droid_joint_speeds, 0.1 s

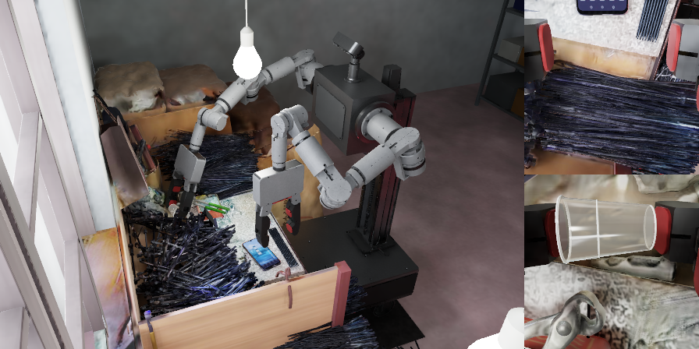R joints -15 101 153 20 103 -43 -157, 729 -152 8, 40 16 -90, 19 -98 -9, 72. L joints -157 -80 139 -94 -64 126 12, 435 318 167, 0 3 -100, -99 -14 0, 106. Camera 922 1469 1288, -29 -77 -56, -94 35 0

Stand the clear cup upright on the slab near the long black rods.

[0.05, -0.03, 0.00, 0.04, 0.02, -0.02, -0.01, 0.35, 0.00, 0.00, 0.00, 0.00, 0.00, 0.00, 0.00, 0.00]
